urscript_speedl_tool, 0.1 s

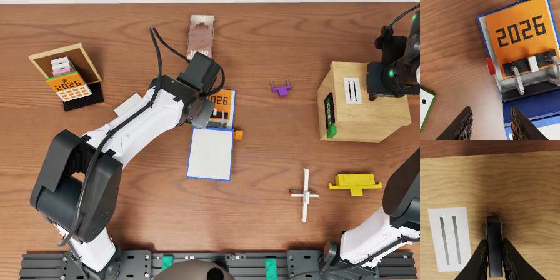R 377 719 383, 1 97 25, 100 0 -4, 12. L -43 786 358, 4 94 34, 92 10 -38, 31. Camera 883, 0 94 34, 100 0 0

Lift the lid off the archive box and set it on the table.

speedl(in_tool([0.000, 0.000, 0.000, 0.00, 0.00, 0.00]), a=5) # right
rq_move(255) # right
speedl(in_tool([0.051, 0.007, 0.014, 0.03, -0.41, -0.54]), a=5) # left
rq_move(173) # left
